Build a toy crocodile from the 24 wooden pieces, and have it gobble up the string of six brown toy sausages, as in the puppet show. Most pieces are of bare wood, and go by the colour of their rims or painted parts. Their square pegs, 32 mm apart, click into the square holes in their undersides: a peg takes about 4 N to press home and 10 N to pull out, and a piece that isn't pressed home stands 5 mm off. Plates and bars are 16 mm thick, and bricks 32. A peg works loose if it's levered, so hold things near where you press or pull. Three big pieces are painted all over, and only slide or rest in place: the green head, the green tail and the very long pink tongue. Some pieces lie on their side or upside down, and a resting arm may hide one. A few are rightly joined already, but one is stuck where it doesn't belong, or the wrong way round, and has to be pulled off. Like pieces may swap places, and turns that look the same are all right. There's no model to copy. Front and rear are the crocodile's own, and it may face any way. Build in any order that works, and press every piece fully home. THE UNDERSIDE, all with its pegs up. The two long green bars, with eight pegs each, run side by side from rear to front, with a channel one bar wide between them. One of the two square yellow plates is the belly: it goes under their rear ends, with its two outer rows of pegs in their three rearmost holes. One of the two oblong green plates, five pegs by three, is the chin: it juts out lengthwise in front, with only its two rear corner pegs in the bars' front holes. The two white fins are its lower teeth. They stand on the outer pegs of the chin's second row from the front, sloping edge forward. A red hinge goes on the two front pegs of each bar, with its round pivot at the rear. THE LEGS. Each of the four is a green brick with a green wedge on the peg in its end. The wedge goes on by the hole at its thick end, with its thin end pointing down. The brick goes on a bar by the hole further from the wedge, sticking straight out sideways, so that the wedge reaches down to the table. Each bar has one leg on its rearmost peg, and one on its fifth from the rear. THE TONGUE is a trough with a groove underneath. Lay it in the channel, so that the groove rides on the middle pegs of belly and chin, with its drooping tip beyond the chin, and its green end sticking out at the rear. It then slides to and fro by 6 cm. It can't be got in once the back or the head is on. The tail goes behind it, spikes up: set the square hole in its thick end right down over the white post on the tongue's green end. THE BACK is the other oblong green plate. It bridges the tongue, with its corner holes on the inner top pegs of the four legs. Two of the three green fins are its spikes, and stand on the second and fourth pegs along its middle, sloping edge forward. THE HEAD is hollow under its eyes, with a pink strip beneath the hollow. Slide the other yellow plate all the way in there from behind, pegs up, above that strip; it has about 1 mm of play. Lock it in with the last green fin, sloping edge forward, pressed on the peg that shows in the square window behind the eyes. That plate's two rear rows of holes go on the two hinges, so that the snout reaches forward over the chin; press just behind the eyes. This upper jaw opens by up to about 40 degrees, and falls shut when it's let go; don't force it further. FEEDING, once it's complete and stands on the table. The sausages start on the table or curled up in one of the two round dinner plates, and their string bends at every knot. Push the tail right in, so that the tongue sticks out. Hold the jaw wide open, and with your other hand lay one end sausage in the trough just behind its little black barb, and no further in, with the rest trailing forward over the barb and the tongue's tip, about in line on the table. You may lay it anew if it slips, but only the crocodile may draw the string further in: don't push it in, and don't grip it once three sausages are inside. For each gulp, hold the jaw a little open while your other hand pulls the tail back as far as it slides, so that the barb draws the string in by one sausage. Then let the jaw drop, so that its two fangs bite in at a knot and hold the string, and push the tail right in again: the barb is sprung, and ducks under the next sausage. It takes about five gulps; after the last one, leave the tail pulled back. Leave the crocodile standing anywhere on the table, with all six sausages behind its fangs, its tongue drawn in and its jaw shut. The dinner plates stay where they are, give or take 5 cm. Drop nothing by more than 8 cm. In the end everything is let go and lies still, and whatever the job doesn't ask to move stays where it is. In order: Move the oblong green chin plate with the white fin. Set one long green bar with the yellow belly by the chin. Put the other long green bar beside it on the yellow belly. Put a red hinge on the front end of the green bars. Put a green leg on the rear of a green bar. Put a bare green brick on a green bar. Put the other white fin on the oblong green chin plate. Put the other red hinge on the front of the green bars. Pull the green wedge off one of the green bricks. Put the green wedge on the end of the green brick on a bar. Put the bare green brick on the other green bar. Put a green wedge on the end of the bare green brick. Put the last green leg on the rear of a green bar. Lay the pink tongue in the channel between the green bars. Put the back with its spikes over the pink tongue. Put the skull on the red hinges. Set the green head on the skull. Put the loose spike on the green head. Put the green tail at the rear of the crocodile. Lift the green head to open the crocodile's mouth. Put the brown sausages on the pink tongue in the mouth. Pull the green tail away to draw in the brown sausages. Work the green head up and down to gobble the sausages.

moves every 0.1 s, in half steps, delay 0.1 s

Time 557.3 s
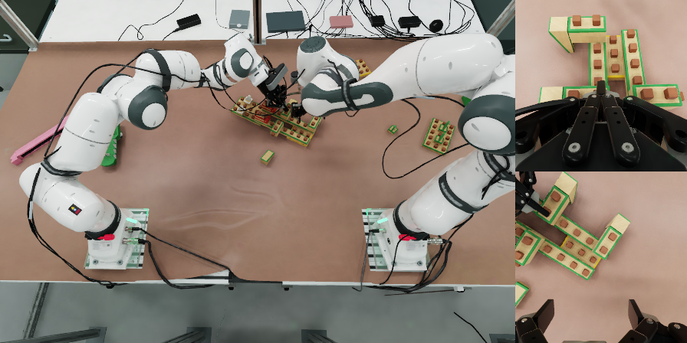C565 R544730408516599503597484520088e610606335 L527751439559571462448499415000e410661381

R428536476489382467500e423526527 L484564500506500511500
R426534478487380464500e418530522 L484566500506500511500
R424534478486378462500e415532516 L484566500506500511500
R422532477486378458500e415536510 L484566500506500511500
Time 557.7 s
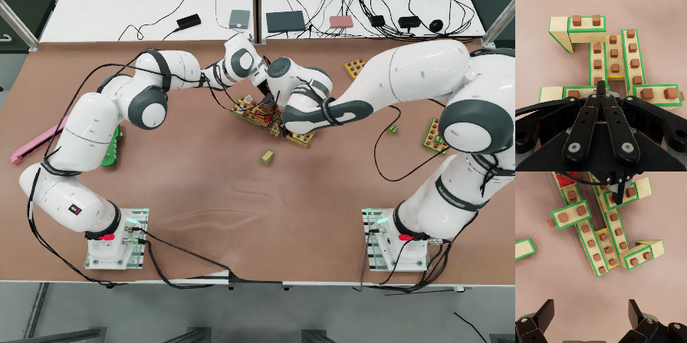C565 R534734402528595512564471571088e600609337 L527751439559571462448499415000e410661381

R420532475486380456500e414538504 L484566500506500511500
R419530471485384452500e413540498 L484566500506500511500
R419528471485386450500e414542494 L484566500506500511500
R419526471487392449500e417542488 L484566500506500511500
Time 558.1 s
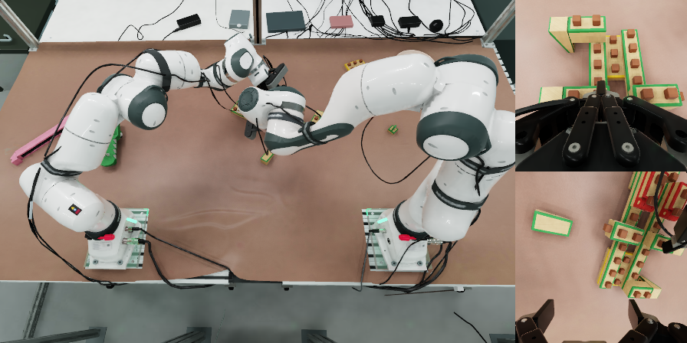C565 R522736396538588527504469595088e589614336 L527751439559571462448499415000e410661381

R421526469487398449500e423542483 L484566500506500511500
R423524469489404449500e428542480 L484566500506500511500
R427520470491412451500e432542477 L484566500506500511500
R433518471491420453500e440540476 L484566500506500511500
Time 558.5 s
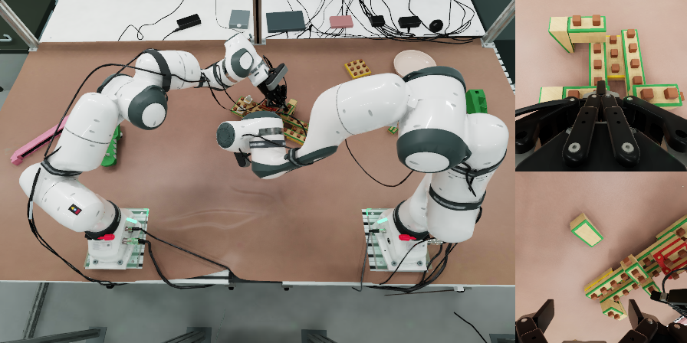C565 R510738390540580544451478585088e580618332 L527751439559571462448499415000e410661381

R439518472494428454500e446538477 L484566500506500511500
R446516477494438458500e452534478 L484564500506500511500
R455516480495450464500e459530482 L484564500506500511500
R466514487496460470500e468526486 L484566500506500511500
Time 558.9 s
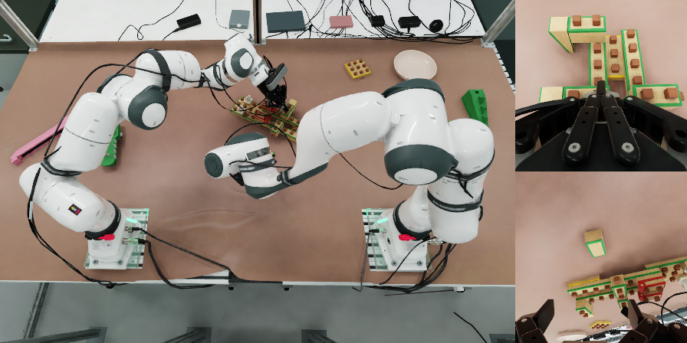C565 R502739384539573555424492565088e574622328 L527751439559571462448499415000e410661381

R477514495497472478500e475520491 L484566500506500511500
R486514502498482486500e483514496 L484564500506500511500
R495512507497490490500 L484566500506500511500
R497512508497492492500 L484566500506500511500
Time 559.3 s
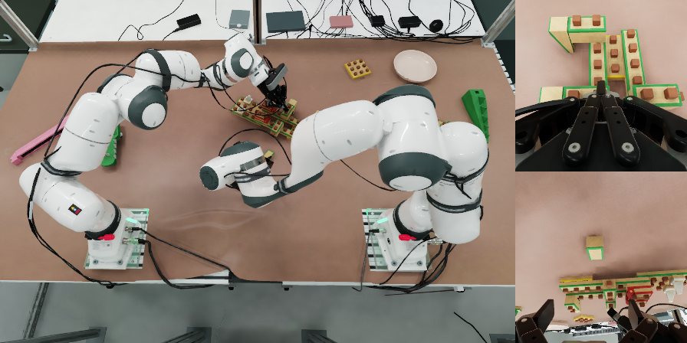C565 R499739383538571559418497557088e572624327 L527751439559571462448499415000e410661381

R499512508497494492500 L484566500506500511500
R499512506497494492500 L484566500506500511500
R499512504497496494500 L484564500506500511500
R498510502 L484564500506500511500
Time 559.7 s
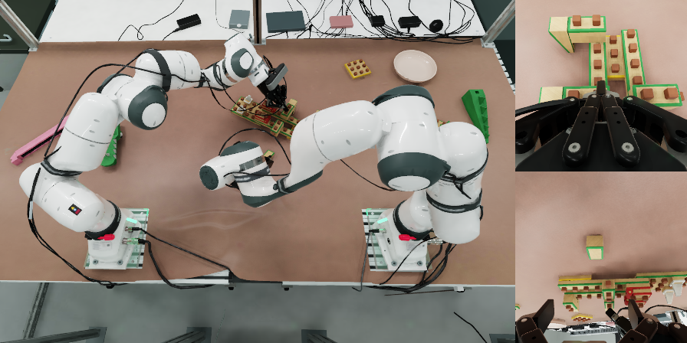C565 R499740384539571559417499556088e571624327 L527751439559571462448499415000e410661381

R498506502 L484566500506500511500
L484566500506500511500
L484566500506500511500
L484566500506500511500
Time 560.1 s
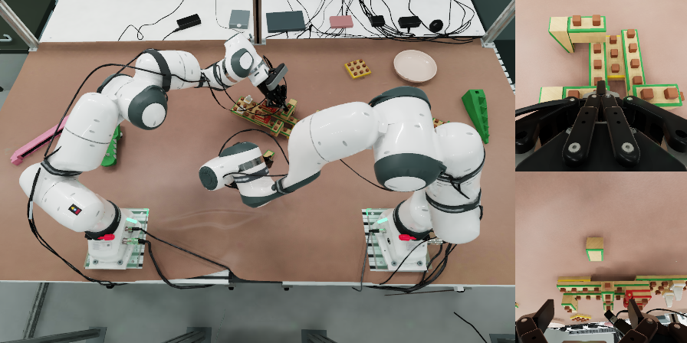C565 R499741384539571559417501555088e570625327 L527751439559571462448499415000e410661381

L484564500506500511500
L484566500506500511500
L484566500506500511500
R502524498500500500469 L484566500506500511500
R502548498500500500469 L484566500506500511500
R502572498500500500471 L484566500506500511500
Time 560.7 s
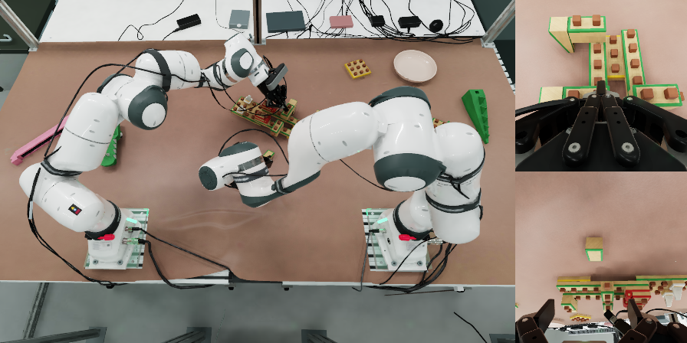C565 R499741384540570559417501555071e569626327 L527751439559571462448499415000e410661381

R500590498500498502487 L484566500506500511500
R496596499 L484566500506500511500
R496596499501500506500 L484566500506500511500
R501588508501502506500 L484566500506500511500
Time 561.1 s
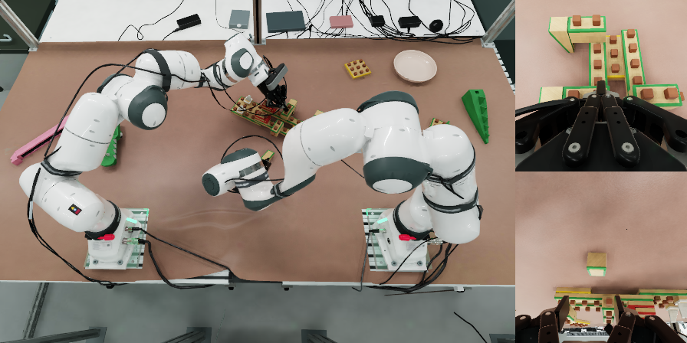C565 R500754384540570559416503554058e565630328 L527751439559571462448499415000e410661381

R505580518501502508500 L484566500506500511500
R510572531501502508500 L484566500506500511500
R516566538501504508500 L484566500506500511500
R517556536501504508500 L484566500506500511500
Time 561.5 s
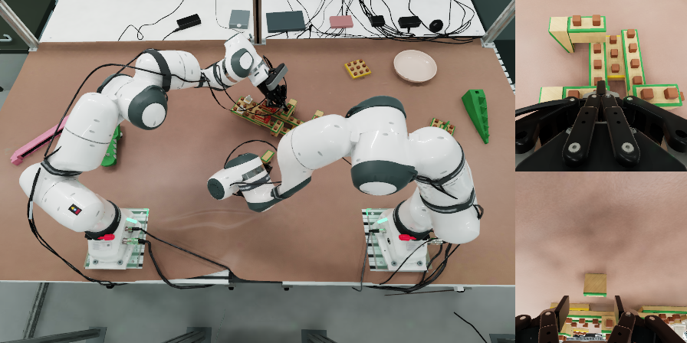C565 R502764387540569560415503553058e562635329 L527751439559571462448499415000e410661381

R516548530501504508500 L484566500506500511500
R510532517499502508500 L484566500506500511500
R505520505499502508500 L484566500506500511500
R502512498499502508500 L484566500506500511500
